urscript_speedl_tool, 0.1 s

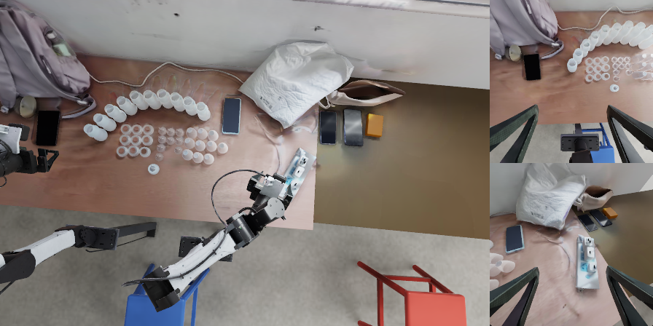R 100 908 91, 39 57 72, 90 -7 -44, 98. L -621 798 167, 6 88 47, 99 -1 -11, 98. Camera 1115, 0 99 17, 100 0 0

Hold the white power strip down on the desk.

speedl(in_tool([-0.089, 0.129, 0.111, -0.18, 0.30, 0.17]), a=5) # right
rq_move(0) # right
speedl(in_tool([0.000, 0.000, 0.000, 0.00, 0.00, 0.00]), a=5) # left
rq_move(0) # left
